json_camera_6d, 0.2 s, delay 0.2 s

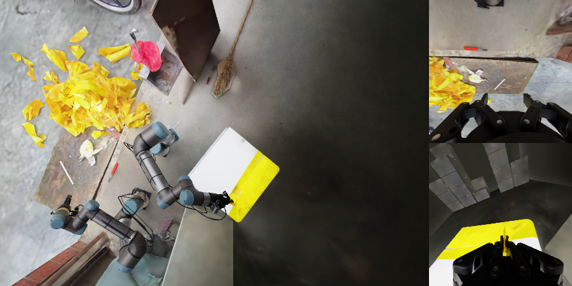R 98 347 1246, 81 22 55, -44 84 30, 6. L -1034 422 1480, -44 -10 89, -33 94 -5, 87. Camera 2109, 0 -4 -100
{"right": {"position": [0.098, 0.347, 1.246], "rotation": [0.395, 0.487, -0.779, -0.442, 0.844, 0.303], "gripper": 0.006}, "left": {"position": [-1.034, 0.422, 1.480], "rotation": [0.837, 0.320, 0.444, -0.332, 0.942, -0.053], "gripper": 0.087}}

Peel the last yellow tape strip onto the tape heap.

{"right": {"position": [0.126, 0.227, 1.181], "rotation": [0.362, 0.333, -0.871, -0.367, 0.909, 0.195], "gripper": 0.000}, "left": {"position": [-1.034, 0.422, 1.480], "rotation": [0.837, 0.320, 0.444, -0.332, 0.942, -0.053], "gripper": 0.088}}
